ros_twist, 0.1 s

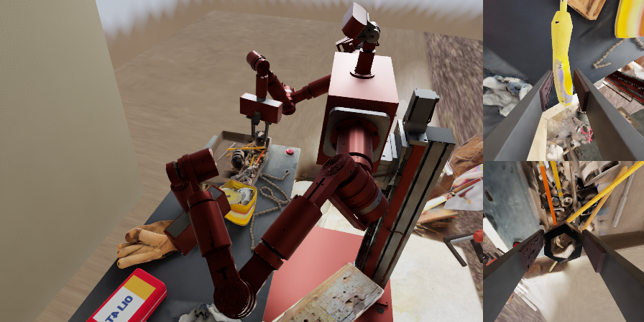R 326 -177 87, 1 -1 -100, 97 -23 1, 51. L 311 422 124, -17 -17 -97, -45 -86 23, 27. Camera 86 934 865, 21 -75 -63, -96 -27 -1

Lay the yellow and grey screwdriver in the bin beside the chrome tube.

right_twist: {linear: {x: -0.184, y: 0.079, z: -0.019}, angular: {x: -0.01, y: 0.00, z: 0.63}}
right_gripper: {position: 0.010}
left_twist: {linear: {x: 0.052, y: -0.247, z: 0.016}, angular: {x: 0.29, y: -0.15, z: -1.17}}
left_gripper: {position: 0.000}
